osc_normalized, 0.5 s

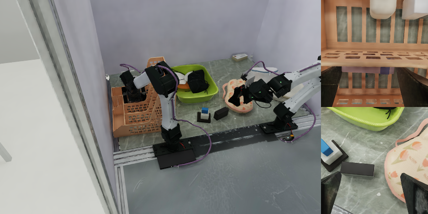R 133 -78 160, 85 36 -38, 39 -92 1, 89. L 362 438 38, 63 -6 -77, -3 -100 5, 82. Camera -667 522 923, 72 -17 -67, -23 -97 -1

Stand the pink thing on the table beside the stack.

[0.000, 0.000, 0.000, 0.000, 0.000, 0.000, -1.00, -0.001, 0.001, -0.002, -0.002, 0.004, 0.004, -0.79]
